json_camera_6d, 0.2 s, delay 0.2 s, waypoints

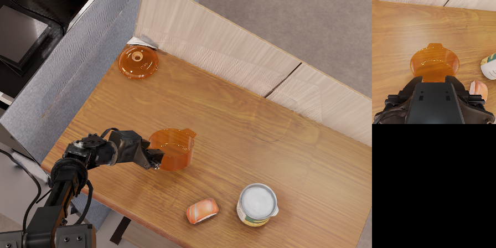R -64 48 846, 63 -1 78, 69 46 -56, 30. Camera 870, 0 -43 -90
{"arm": {"position": [-0.064, 0.048, 0.846], "rotation": [0.349, -0.890, -0.292, 0.695, 0.455, -0.557], "gripper": 0.030}}

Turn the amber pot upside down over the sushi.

{"arm": {"position": [-0.046, 0.049, 0.820], "rotation": [0.303, -0.945, 0.123, 0.792, 0.177, -0.585], "gripper": 0.000}}
